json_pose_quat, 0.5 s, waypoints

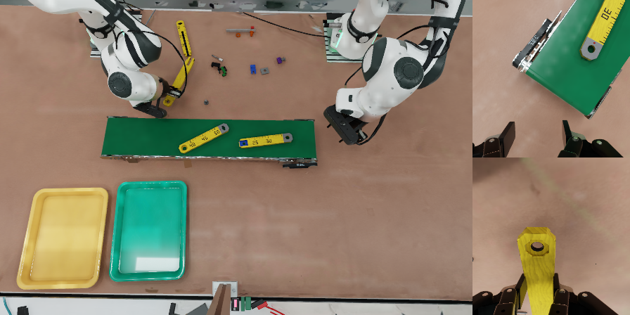R 260 -225 58, -48 21 -85, -37 -93 -2, 34. L 483 360 169, -2 -11 -99, -81 -58 8, 59. Camera 865 19 1036, -32 1 -95, -1 100 1
{"right": {"position": [0.260, -0.225, 0.058], "rotation": [0.062, -0.946, 0.180, 0.264], "gripper": 0.034}, "left": {"position": [0.483, 0.360, 0.169], "rotation": [0.054, 0.889, -0.455, 0.018], "gripper": 0.059}}

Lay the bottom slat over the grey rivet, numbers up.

{"right": {"position": [0.262, -0.222, 0.130], "rotation": [0.090, -0.957, 0.134, 0.240], "gripper": 0.000}, "left": {"position": [0.456, 0.339, 0.189], "rotation": [0.096, 0.933, -0.346, 0.033], "gripper": 0.060}}
